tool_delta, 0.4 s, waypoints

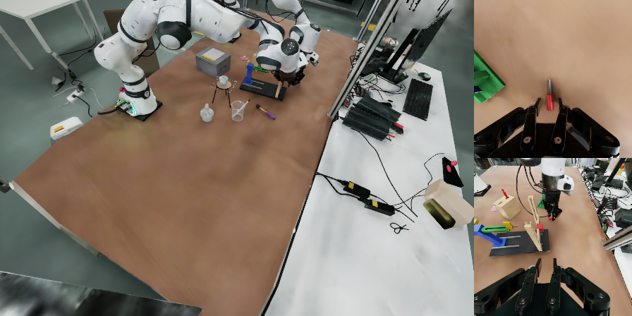R 319 690 1005, 24 82 52, 91 0 -42, 30. L 456 857 1283, -5 100 -1, 28 0 -96, 42. Camera 876, 5 81 58, 100 -7 0

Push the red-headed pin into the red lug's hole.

R500500500500500500499 L501502499500500500501
